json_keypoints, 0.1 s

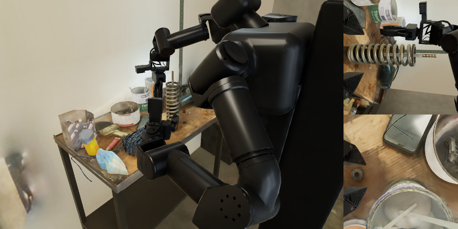R 562 -157 65, 4 6 -100, 87 -50 0, 35. L 278 99 176, 50 -85 -17, -86 -50 0, 60. Camera -261 720 648, 55 -67 -49, -77 -63 0
{"right": {"points": [557.4, -164.3, 184.7, 538.7, -143.1, 64.9, 586.2, -170.3, 65.2]}, "left": {"points": [218.5, 201.6, 196.0, 243.1, 79.1, 175.9, 312.7, 119.5, 175.8]}}

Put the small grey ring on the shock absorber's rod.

{"right": {"points": [559.7, -162.6, 179.2, 540.5, -143.6, 59.2, 587.0, -170.6, 59.5]}, "left": {"points": [218.5, 201.4, 196.0, 242.4, 78.5, 175.9, 313.4, 119.7, 175.7]}}
